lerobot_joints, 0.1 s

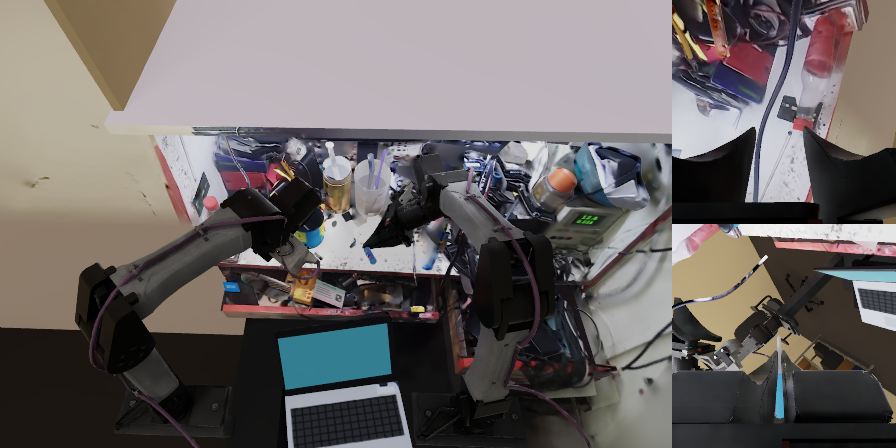R joints 12 111 87 -57 -50 37, 325 -94 308, -6 77 -64, -38 -61 -70, 3. L joints -43 99 90 -67 -36 87, 352 163 370, 54 30 -78, -74 62 -27, 48. Camera -97 -42 1051, 54 3 -84, 3 -100 -1
{"right_j1.pos": 12.2, "right_j2.pos": 111.0, "right_j3.pos": 87.3, "right_j4.pos": -57.0, "right_j5.pos": -49.6, "right_j6.pos": 37.3, "right_grip.pos": 4, "left_j1.pos": -42.6, "left_j2.pos": 99.3, "left_j3.pos": 89.9, "left_j4.pos": -66.7, "left_j5.pos": -36.4, "left_j6.pos": 87.0, "left_grip.pos": 55}

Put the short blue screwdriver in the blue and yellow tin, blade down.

{"right_j1.pos": 14.5, "right_j2.pos": 116.7, "right_j3.pos": 98.9, "right_j4.pos": -61.5, "right_j5.pos": -50.2, "right_j6.pos": 41.0, "right_grip.pos": 0, "left_j1.pos": -44.6, "left_j2.pos": 88.2, "left_j3.pos": 80.5, "left_j4.pos": -64.2, "left_j5.pos": -33.8, "left_j6.pos": 79.6, "left_grip.pos": 55}
